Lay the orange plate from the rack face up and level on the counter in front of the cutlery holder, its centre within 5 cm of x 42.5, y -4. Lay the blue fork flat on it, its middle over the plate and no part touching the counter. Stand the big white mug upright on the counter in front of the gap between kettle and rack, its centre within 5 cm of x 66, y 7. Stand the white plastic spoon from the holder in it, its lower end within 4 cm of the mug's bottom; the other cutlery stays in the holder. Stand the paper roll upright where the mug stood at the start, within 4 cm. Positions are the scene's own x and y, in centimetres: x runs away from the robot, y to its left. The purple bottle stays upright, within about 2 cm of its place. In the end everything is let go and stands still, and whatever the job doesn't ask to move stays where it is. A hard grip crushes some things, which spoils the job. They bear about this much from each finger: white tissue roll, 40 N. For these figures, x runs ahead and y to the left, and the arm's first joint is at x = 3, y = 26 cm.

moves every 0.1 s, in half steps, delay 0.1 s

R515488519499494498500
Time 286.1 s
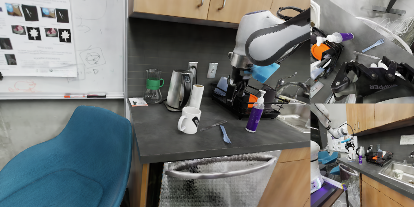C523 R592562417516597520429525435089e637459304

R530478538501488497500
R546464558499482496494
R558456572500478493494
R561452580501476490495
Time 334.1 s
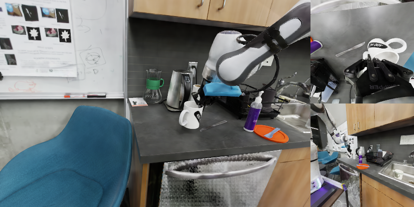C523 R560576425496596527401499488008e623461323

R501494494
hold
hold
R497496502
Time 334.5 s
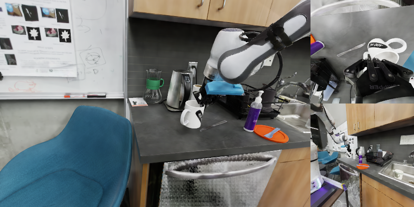C523 R561575423496597526401499488008e624461320

R498496504
R496496505
R496496505
R498496504
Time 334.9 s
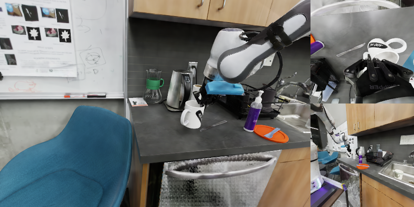C523 R560575423496597525401499487008e624461320

R499498503
hold
hold
hold
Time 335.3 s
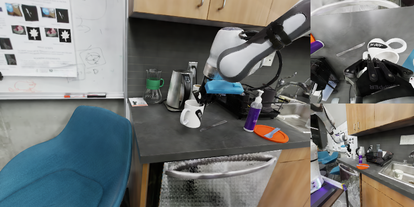C523 R560575423496597525401500487008e624461320

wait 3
R527502497
R553502493
R582502496
R601500500
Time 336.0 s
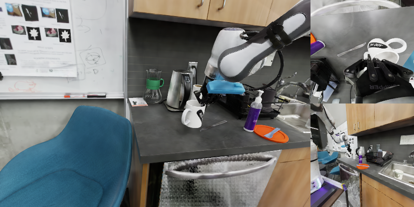C523 R563575424496597525401499487008e624461320

R607496501
R600496517
R592496530
R587496543506498501492
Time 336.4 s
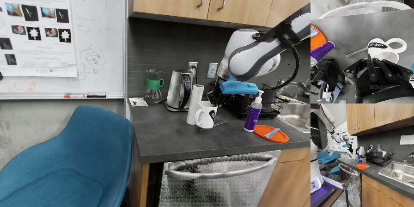C523 R578575426498597523401500488008e627460317

R575500558507498503492
R567502568505498504492
R558502579
R544506594
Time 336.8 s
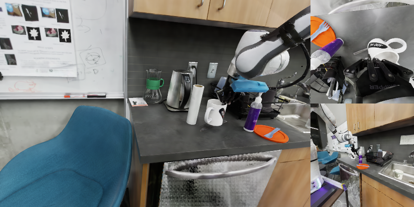C523 R590574432498597524401501487008e629460318

R531510607
R520514612
R513516616
R510518619
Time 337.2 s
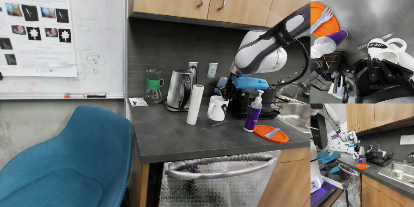C523 R596574444496597525401500487008e629461325

R509518607
R508520601
R508520591
R507520575
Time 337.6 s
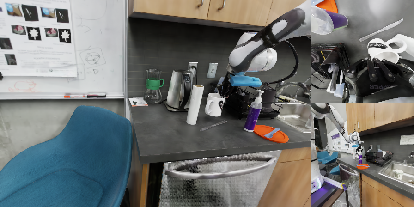C523 R598575458496597526401499487008e627465336

R506530559
R505536543
R504540531
R504534524
